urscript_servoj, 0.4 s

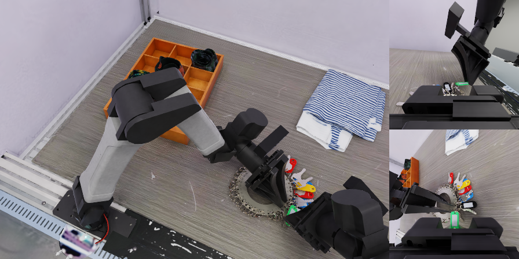R joints 43 47 22 -22 4 58, 156 -123 58, 54 42 -73, -12 -82 -56, 18. L joints -42 121 55 40 68 14, 210 -93 31, -37 -91 -17, -92 34 18, 18. Camera -126 -3 719, 53 22 -82, 40 -92 1
servoj([0.7516, 0.8197, 0.3833, -0.3793, 0.0656, 1.0208]) # right
rq_move(193) # right
servoj([-0.7371, 2.1153, 0.9590, 0.6944, 1.1842, 0.2473]) # left
rq_move(192) # left

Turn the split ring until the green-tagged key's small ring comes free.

servoj([0.7516, 0.8197, 0.3807, -0.3881, 0.0656, 1.0198]) # right
rq_move(255) # right
servoj([-0.7575, 2.1148, 0.9710, 0.7126, 1.1645, 0.2257]) # left
rq_move(193) # left
